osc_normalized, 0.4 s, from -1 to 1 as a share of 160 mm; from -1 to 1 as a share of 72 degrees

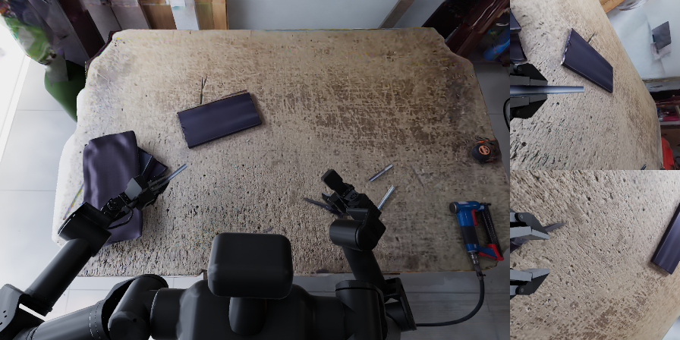R 406 -257 132, 51 25 -82, 70 -67 23, 40. L 396 315 163, 67 -51 -54, -69 -68 -22, 13. Camera 20 -13 1244, 37 2 -93, 5 -100 0

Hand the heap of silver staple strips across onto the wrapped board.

[-0.025, -0.686, -0.201, 0.080, 0.007, -0.402, 0.25, -0.084, 0.696, -0.084, -0.074, 0.040, 0.349, 1.00]
